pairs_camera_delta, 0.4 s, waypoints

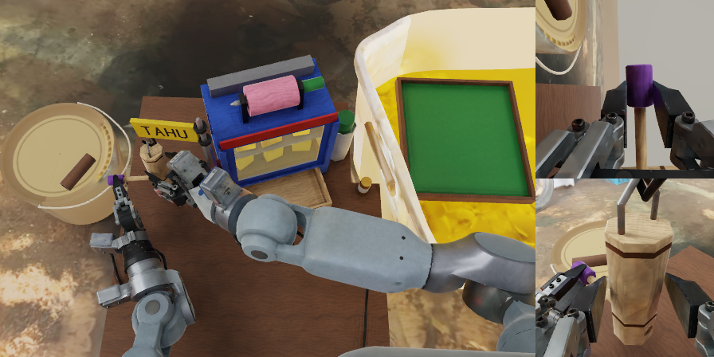R -214 -27 912, -72 -36 59, 62 -72 32, 50. L -305 7 955, -38 -83 41, 2 -45 -89, 19. Camera 969, 0 -40 -92

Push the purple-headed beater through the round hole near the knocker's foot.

R: position x=+1 y=-1 z=+0 rotation rx=+0.4 ry=+0.2 rz=-0.2 grip=-3 | L: position x=+2 y=+1 z=+2 rotation rx=+1.5 ry=-0.9 rz=-2.3 grip=-19
